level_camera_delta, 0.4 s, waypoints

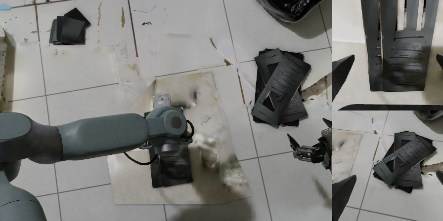R 359 1127 201, -28 67 69, 92 -1 39, 101. L -3 1263 174, -1 100 0, 99 1 12, 101. Camera 1331, 0 98 21, 100 0 0

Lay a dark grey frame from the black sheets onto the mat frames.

R494544547455483477500 L358475484500501500501
